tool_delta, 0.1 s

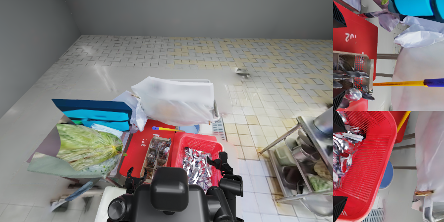R 348 1065 407, -17 58 80, 98 -1 22, 94. L -229 1059 313, 15 24 96, 99 -1 -15, 94. Camera 1337, -2 77 63, 100 2 0

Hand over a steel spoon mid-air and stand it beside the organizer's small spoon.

R493494498499498503460
